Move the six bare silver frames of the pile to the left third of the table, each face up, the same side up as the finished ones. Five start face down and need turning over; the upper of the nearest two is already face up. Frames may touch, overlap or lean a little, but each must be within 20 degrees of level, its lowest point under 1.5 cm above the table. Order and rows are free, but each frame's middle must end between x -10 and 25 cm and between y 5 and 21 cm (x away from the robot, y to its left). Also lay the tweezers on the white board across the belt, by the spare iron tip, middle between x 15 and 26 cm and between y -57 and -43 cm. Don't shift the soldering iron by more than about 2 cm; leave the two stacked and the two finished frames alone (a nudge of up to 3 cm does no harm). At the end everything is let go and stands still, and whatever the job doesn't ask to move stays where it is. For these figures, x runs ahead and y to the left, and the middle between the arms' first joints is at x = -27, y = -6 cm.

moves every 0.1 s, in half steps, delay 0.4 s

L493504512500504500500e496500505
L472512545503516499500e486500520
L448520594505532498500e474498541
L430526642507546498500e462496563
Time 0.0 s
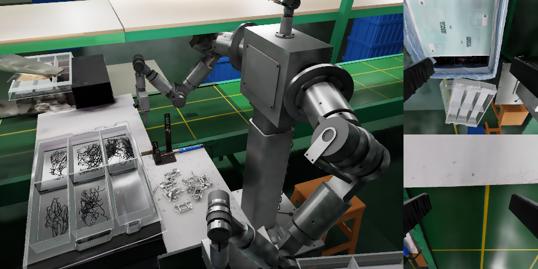C534 R418722613499600499467500594096e465706638 L514724365503600503466498594096e561707380

L423528683507556498500e455494581
L427526718507566498500e451488597
L440520747508572501500e449480607
L462512763506574502500e453472615
L485504763502572505500e458464619
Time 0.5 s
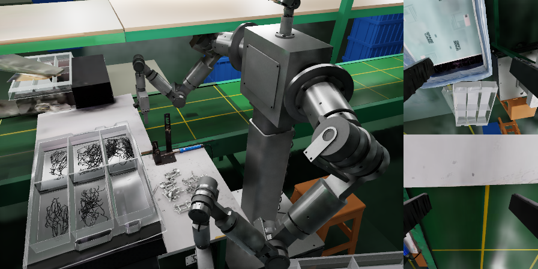C534 R418722613499600499467500594096e465706638 L500730395507600506498494600096e555706393

L506496754502570507500e466458620
L525492736499566508500e474454616
L536488706497558509500e482452606
L540488673497550509500e488454594
L538488634497540509500e494460574
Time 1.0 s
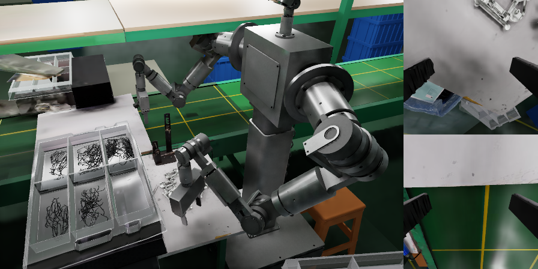C534 R418722613499600499467500594096e465706638 L491733464508600506562491578096e543698421

L531490595497530507500e497468554
L516494553498518506500e499482532
L504498518499506502500e500492513
L501500503
hold
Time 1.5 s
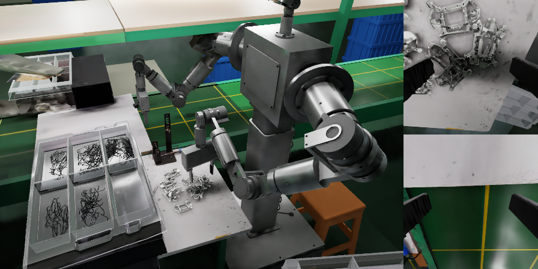C534 R418722613499600499467500594096e465706638 L501730506501600501589499545096e540688443

hold
hold
R500500500500500500461 L500500500500500500461
R500500500500500500461 L500500500500500500461
R500500500500500500485 L500502500500500500485
hold
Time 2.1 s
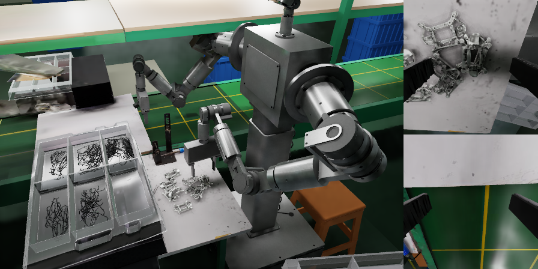C534 R418722613499600499467500594096e465706638 L502730509500600500590500543096e540687446

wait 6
L500524500e506508496
L505572498e520524486
L510584495e523528483
L508542496e512514492
L503508499
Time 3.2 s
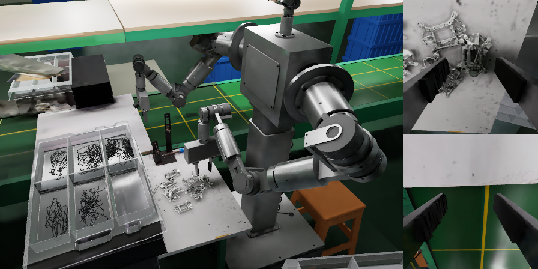C534 R418722613499600499467500594057e465706638 L501732509500600501590500543057e541687446

hold
hold
hold
L500500500500500500469
L500500500500500500469
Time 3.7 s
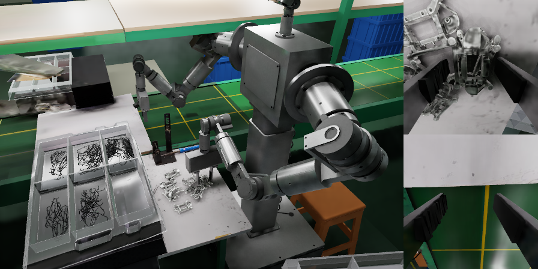C534 R418722613499600499467500594057e465706638 L503742508500600500590500543057e543691443

L500500500500500500488
L500500500500500500488
L500500500500500500488
L501494498
L501490498
L501478498
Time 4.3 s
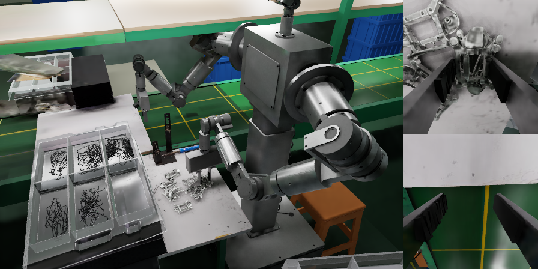C534 R418722613499600499467500594057e465706638 L503742508500600500590500543039e543690443

L501466496e471484487
L508450478e466488470
L511440453
L508466473
L500494496
hold
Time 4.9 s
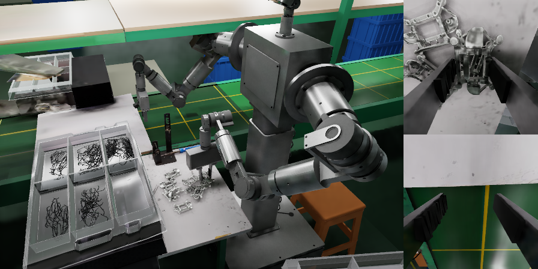C534 R418722613499600499467500594057e465706638 L504735506500600500590500543039e540689442

hold
L513502483501500496490e510512491
L540508438504502489490e540544468
L570516385508504479490e576576445
L586522351508500478490e597584434
L584522350505494481490e598572436
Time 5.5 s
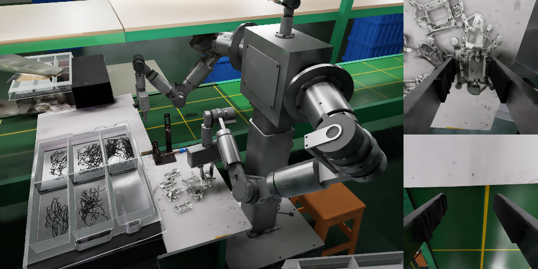C534 R418722613499600499467500594057e465706638 L506730501501600501590499543039e542693436

L560516396502494488490e569544458
L525506460e528516483
L505502491
hold
hold
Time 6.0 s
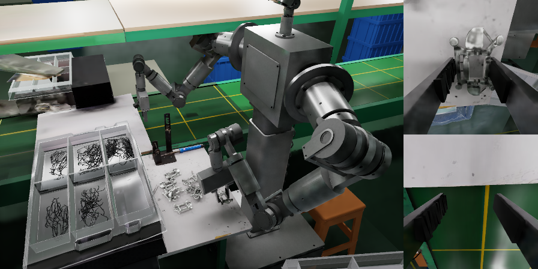C534 R418722613499600499467500594057e465706638 L525734468517598506589482543039e558707425

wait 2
R504500478497498501500e504502484
R514494416486492503500e515506444
R532482341474486507500e531508394
R552460287464482510500e547502357
R572432262457480512500e559490341
R585408265455480511500e568476340
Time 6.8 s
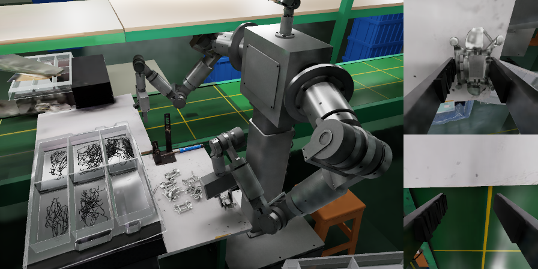C534 R419722605498600495465504593057e468706630 L525735467517598506588482543039e561708423

R590398294458480510500e568466359
R578404343465484508500e560466392
R551436408477492504500e537476435
R521474465491498501500e515490476
R505496493
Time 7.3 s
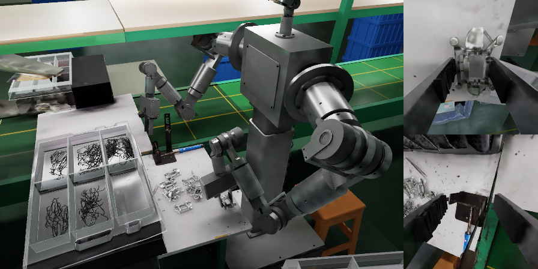C534 R438703547492590458447532579057e480704598 L525735467517598506588482543039e561708423

hold
hold
hold
R511510489503498497500e506500496
R539538459514494490500e524500488
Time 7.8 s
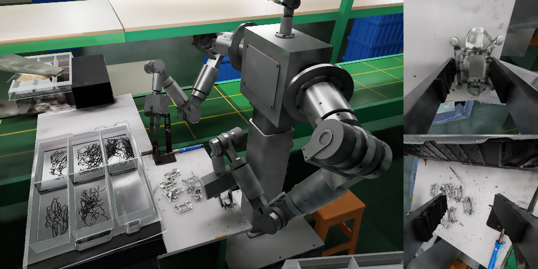C534 R444695536492586449444539573057e489700585 L525735467517598506588482543039e561708423

R578574429527490485500e546498474
R611600413538488484500e565498469
R634612415544486491500e575494466
R640610433547484500500e578492469
R628598454542486507500e570490473
R598574471533488510500e555490480
R561542486521492508500e533492487
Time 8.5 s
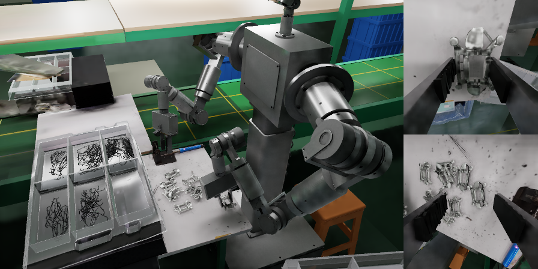C534 R467716518505597474442523578057e499699580 L525735467517598506588482543039e561708423

R523514496507496503500e513496494
R504502500
hold
hold
hold
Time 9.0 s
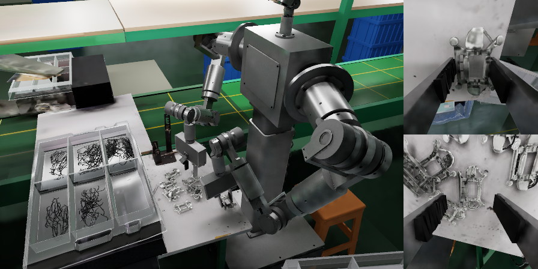C534 R488732511500600500434500576057e512698575 L525735467517598506588482543039e561708423

R499526497e505506508
R497574497500504500500e512518526
R501582503e513522528
R502542505e507512515
R501510503
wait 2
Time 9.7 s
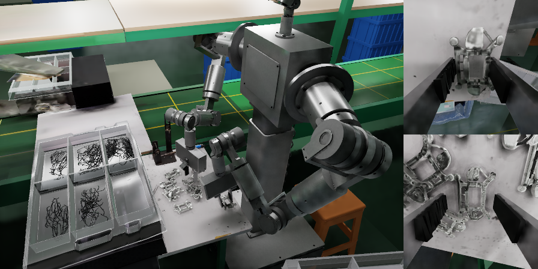C534 R488744510500600500435500576057e513699578 L525735467517598506588482543039e561708423

hold
R500500500500500500469 L500512500
R500500500500500500469 L502524501
R500500500500500500488 L502528501
R500500500500500500488e476506506 L500528500
R500500500500500500488e469506508 L500528500
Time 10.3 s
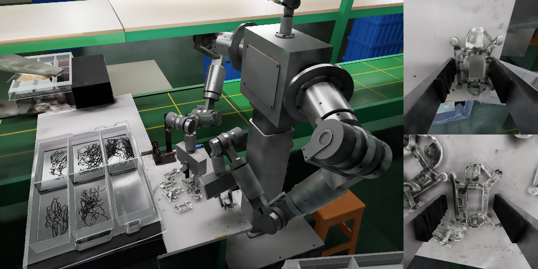C534 R488745511500600500436500576039e513700579 L525735467517598506588482543039e562709422

R495500502 L503524499499502497490
L503512499
hold
L500500500500500500518
L500500500500500500518
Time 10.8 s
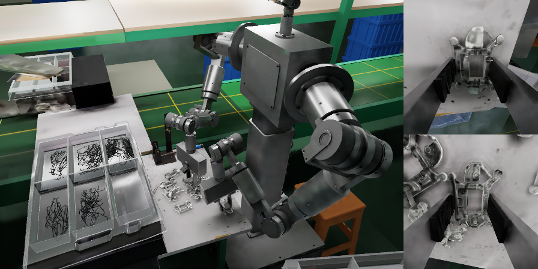C534 R488745511500600500435500576039e510701580 L525743467518598506588481543039e564710420

L500500500500500500508
hold
hold
hold
R501478498 L497478501
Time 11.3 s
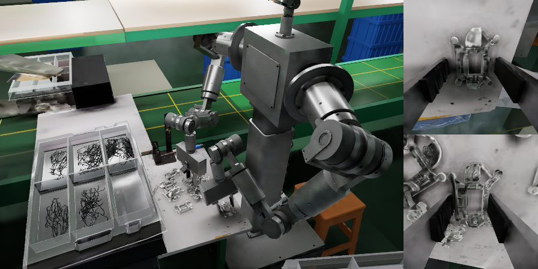C534 R488745511500600500436500576039e510701580 L525743467518598506588481543056e563710419

R502454494497502501490 L496456500
R504458484483508500490 L490460505516502502500
R507470477470514500490e501522532 L485472505531506503500
R510476478467516498490e502528541 L482478502533506504507
R507476477467514498490 L480480503533506504507
R509476476468514494490 L480480503535506504505
R511476476468514494490 L480480501535506504500
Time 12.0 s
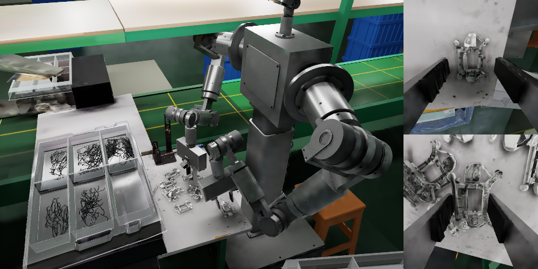C534 R489736507500599488440510580039e512702581 L524735468518597517590477538056e562709419

R511476476466514494490 L482482502535506504505
R511476476467514492490e518522549 L482482504534504506500
R510476478467512492490e513522550 L480480503534504506505
R508476478467512492490 L480480501534504506500
R510478478467512490490 L480480501533504508500e521508495
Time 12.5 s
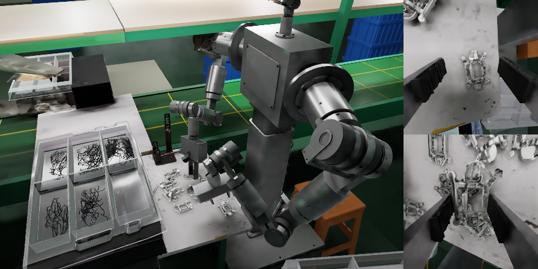C534 R491729500499590456452538579039e518708592 L518730470516587547593471523068e566712411

R510478478467512490490 L480480503533504508500e522508499
R510478478468510488490 L481480506533502508507
R510476478469510486490e523510547 L480480501533502510507
R510476478468510488490e520510548 L480480501533502510505
R510478478468508488490 L480480503533500510500
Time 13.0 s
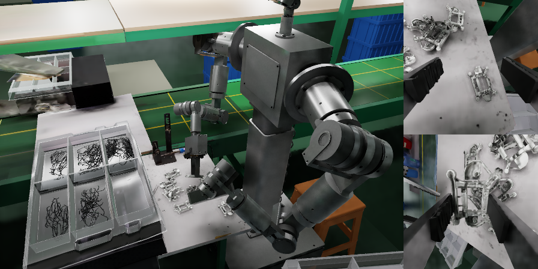C534 R493722493499571430465566567039e526712604 L513724471512569572596473509073e571714407

R512478479469506486490 L482480504534500511505
R510478478467506486490 L482480502534500511500
R511478476467506486490 L480480501532498512505
R510478478469504486490 L480480503532498512500
R510478478467502486490 L480480503534498513500
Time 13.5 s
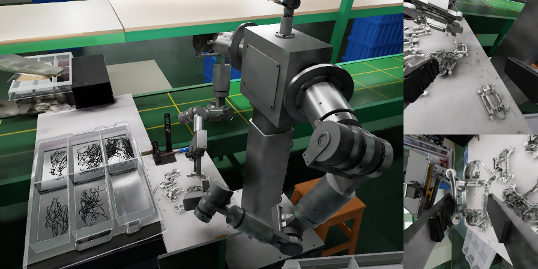C534 R496714486500545411479587544039e533714616 L507718472508544590598482500085e575715407

R510478478467502486490 L480480503534496513500
R511478476469502486490 L480478503532494512507
R511478476469500486490 L480478503532494512507
R505488487482500491490 L489488502519498507500
R503502497e503500497
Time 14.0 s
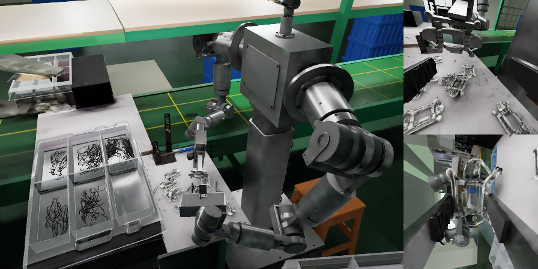C534 R498706479500514401493599514039e533716624 L502712473502514599600494498089e577716409

Re510498497
hold
hold
hold
L499494508
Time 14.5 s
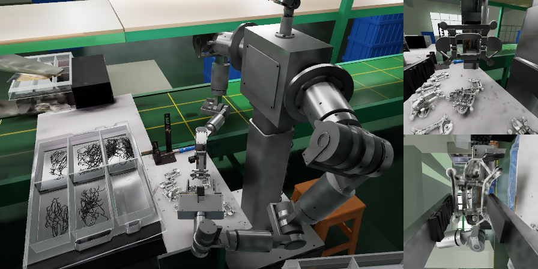C534 R500703476500500400500600500039e529717626 L499709473500500600600500500096e578716412

L497486518
L498484523498502499500
L499486521
L498490512
L499496504
hold
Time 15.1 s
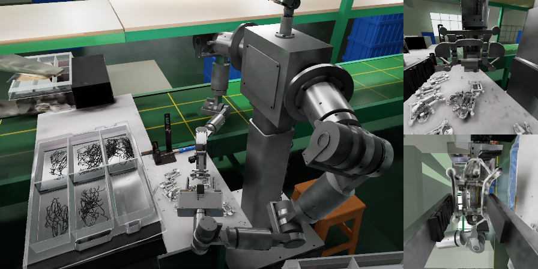C534 R500703476500500400500600500039e530717626 L499707476500500600600500500096e577716413

L499500502499500497472
L499500502499500497472
L502500501500500500490
L502500501500500500490
L500500500500500500490
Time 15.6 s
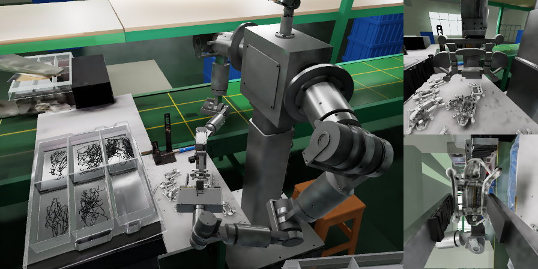C534 R500703476500500400500600500039e530717626 L499706477500501600600499500079e576716414

R500500500500500500519
R500500500500500500519
R500500500500500500509
hold
hold
hold
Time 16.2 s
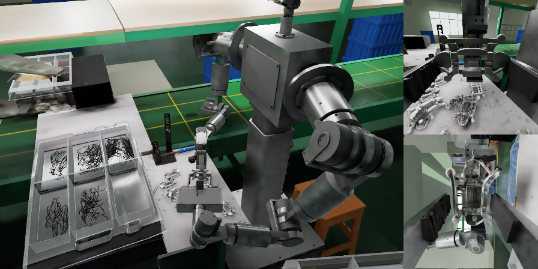C534 R500703476500500400500600500058e530717626 L499706477500501600600499500079e576716414

R499490515 L500490487
R498480527 L500480472
R498486523512502509500 L498484476
R500494513523502517500 L499490487
R497494509527502519500 L500492489
R497492509525502518500 L500494489
R497490509525500518500 L499494491
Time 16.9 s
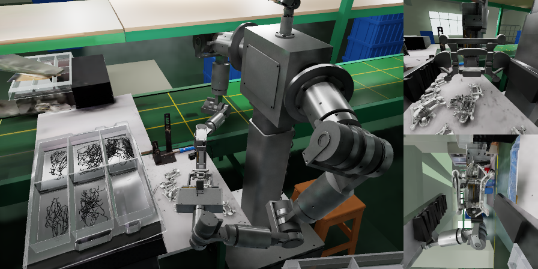C534 R500701480500504400497600504058e532716627 L499703474501501600600499499079e576716412

R498490510525498518500 L499494491
R497488509525498518500 L500494489
R497490507525496518500 L500492489
R497488507523496517500 L499492491
R497488507525496518500 L499494491
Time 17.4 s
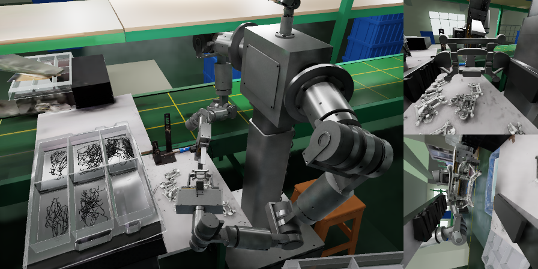C534 R500700483498530404478593529058e538713618 L499701472501501600600499499079e575716411

R499490502514498509500e473498471 L498496493
R499492497e480504497
hold
hold
hold
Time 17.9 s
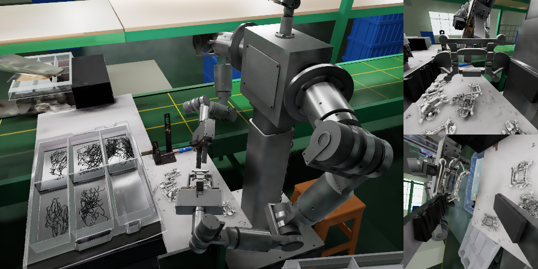C534 R499698485495549413465581547058e536711607 L499700469501501600600499499079e575716410

L505508504494504498490e496498499
L519526513481510493490e491498497
L535548521464516489490e486496493
L548570520448522485490e479492488
L553586507433522484490e471490485
L551594485421516483490e469488486
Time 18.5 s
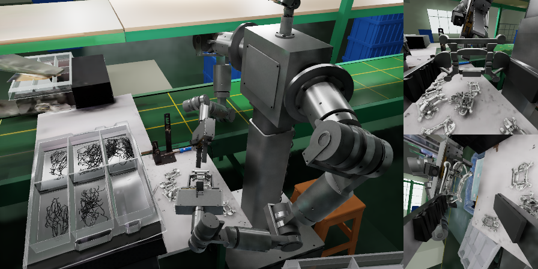C534 R499698485495549413464581547058e534712607 L501702470504508600600496496079e573715409

L541590460413508487490e466486487
L528578438409498492490e464484487
L513558424413490499490e464484487
L499536416418484508490e466484487
L491514416426478515490e469484491
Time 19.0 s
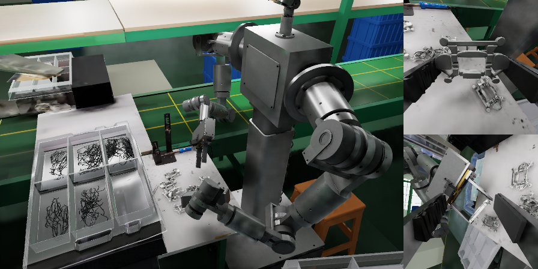C534 R499698485495549413464581547058e534712607 L514726468524565572596474491079e566712406

L487496425437476519490e475486493
L487486442452478520490e478488496
L490484458466484517490e484492496
L494490476481492510490e490494498
L496496492494498504490e496498499
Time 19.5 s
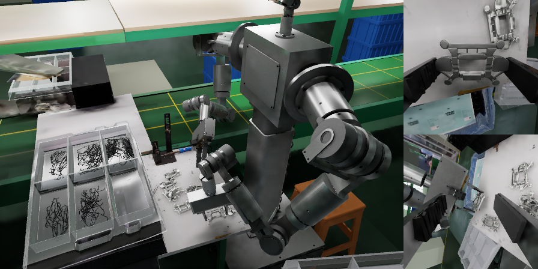C534 R499698485495549413464581547058e534712607 L514734446510599511596487526079e558709403

hold
hold
hold
hold
L500512500
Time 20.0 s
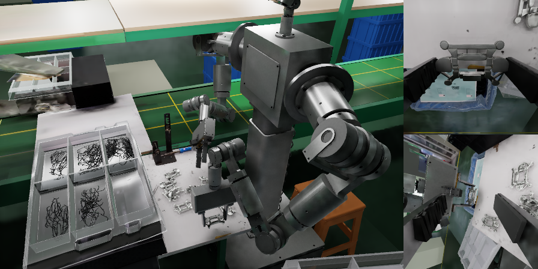C534 R499698485495549413464581547058e534712607 L512732441501600496594500535079e556707402

L500524500
L503528499
L503528499
L503528499
L503528499
L501530498e522510504
L501530496501500498490e521510506
L504516500
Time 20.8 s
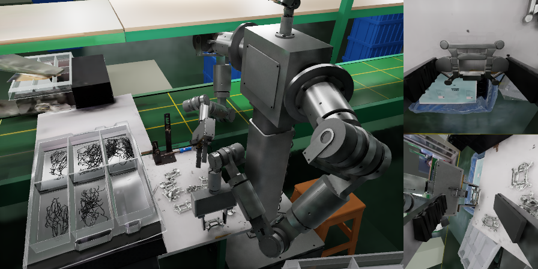C534 R499698485495549413464581547058e534712607 L512738441501600496594500535079e559709400

L502504501
hold
L500500500500500500515
L500500500500500500515
L500500500500500500507
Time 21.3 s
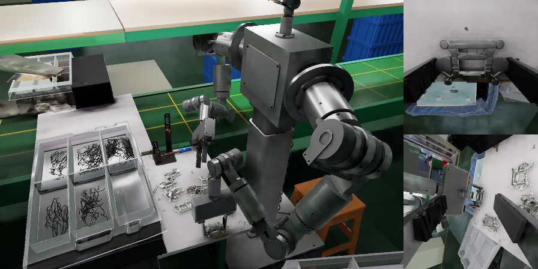C534 R499698485495549413464581547058e534712607 L512744440502600496594500535079e563710399

hold
hold
hold
L500478500
L500454500
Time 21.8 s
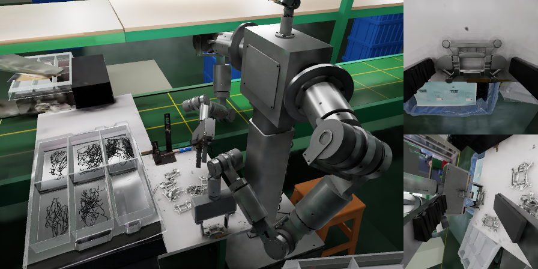C534 R499698485495549413464581547058e534712607 L512744440502600496594500535094e561710400

L495440496
L492434493
L486422486
L482414480
L486450491
L494488500
hold
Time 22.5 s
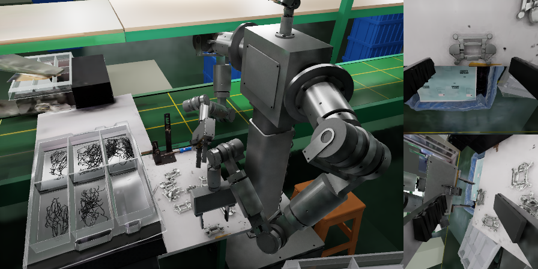C534 R499698485495549413464581547058e534712607 L512727438503600495594499535094e555707404

hold
R502508494504498501500e494500493
R509530476513496500500e486496475
R513554454523496502500e475488452
R515572442531496507500e467482434
R512584438538496512500e458474423
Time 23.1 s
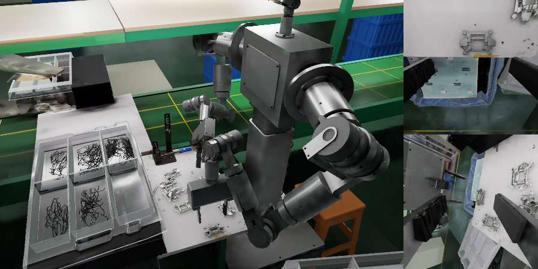C534 R499699484495550413464580548058e532711604 L510721437502600496594500535094e550704406

R501588445544496519500e454464412
R484580458548500526500e451454409
R461564473549504535500e453448410
R439544486545508540500e458446418
R427522496538512540500e465446429
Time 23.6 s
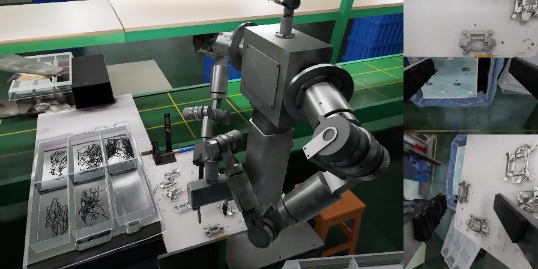C534 R502721471492575434456557570058e524705589 L510721437502600496594500535094e550704406

R426502504530512539500e472452443
R438490507520510531500e479464460
R461490502511506517500e488478476
R485494501504502508500e495490490
hold
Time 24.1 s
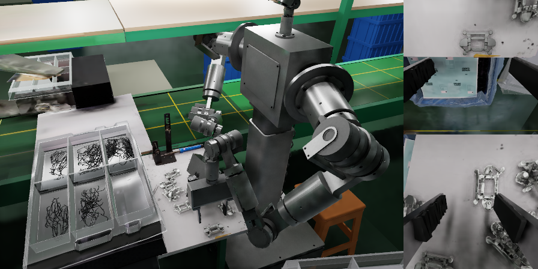C534 R486732469459586470453508588058e514693570 L510721437502600496594500535094e550704406

hold
hold
hold
R499526497e501502503
R496574499e502512511
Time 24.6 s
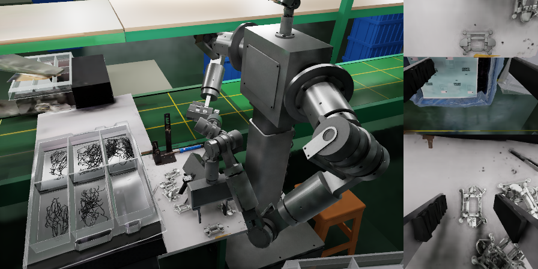C534 R481731469451583475455500589058e512690566 L510721437502600496594500535094e550704406

R499584504e503514514
R500542504e502506507
R499508502
hold
hold
hold
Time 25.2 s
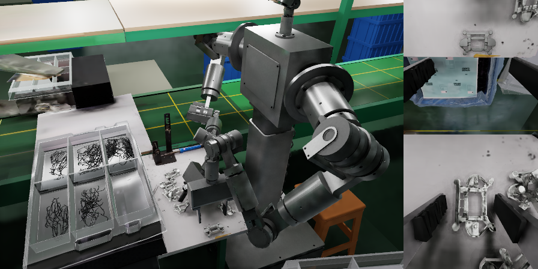C534 R481744469451583475455500589058e512692568 L510721437502600496594500535094e550704406

R500500500500500500468
R500500500500500500468
R500500500500500500488
R500500500500500500488
R500500500500500500488
hold
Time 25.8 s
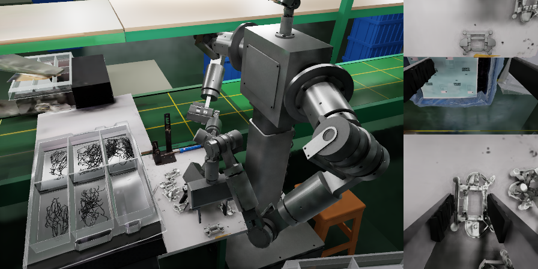C534 R481744469451583475455500589039e512692568 L510721437502600496594500535094e550704406

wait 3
R504478501
R506456502499502497490
R508458501481502495490
R510466502466502494490e481550557
R514478509465502491490e476552566
R512476507465502491490
R514478509466502489490
R514476509466500489490
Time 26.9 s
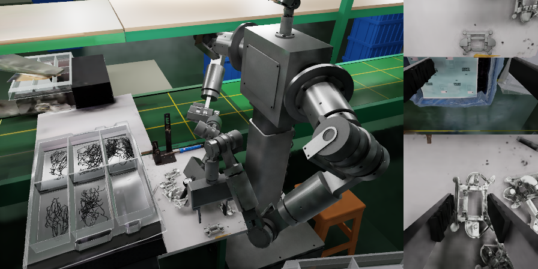C534 R483735469453581464456514589039e512696573 L510721437502600496594500535094e550704406

R514476509464500487490
R515476510464500487490e487534568
R514478509467500486490e486530565
R514476509467498486490
R514476509468498484490
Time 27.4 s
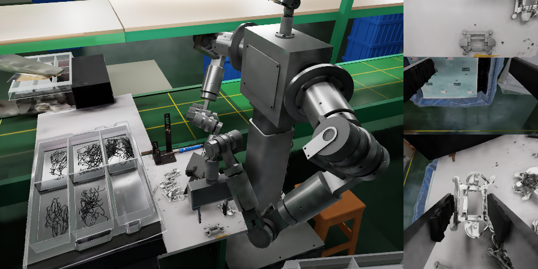C534 R487727470461568438460548578039e510708591 L510721437502600496594500535094e550704406

R514478509468496482490
R514476509468496482490
R513476511470496482490
R514476509471494481490
R514476509469492480490
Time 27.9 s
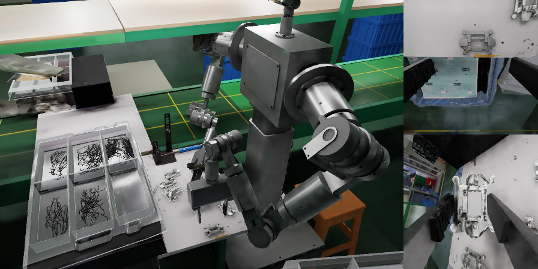C534 R491719472472549418468576557039e508715608 L510721437502600496594500535094e550704406

R514476509471490481490
R514478509472490479490
R512476509472490479490
R514478509474488479490
R514476509474488479490
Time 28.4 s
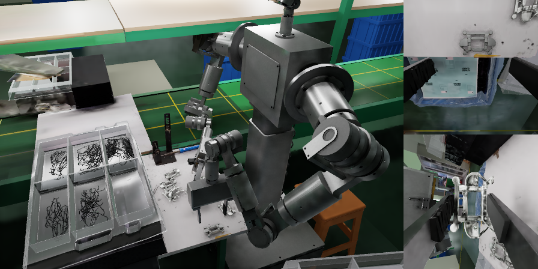C534 R495711474485527405481594529039e502718622 L510721437502600496594500535094e550704406

R512476509474488479490
R507490505487492489490
hold
hold
hold
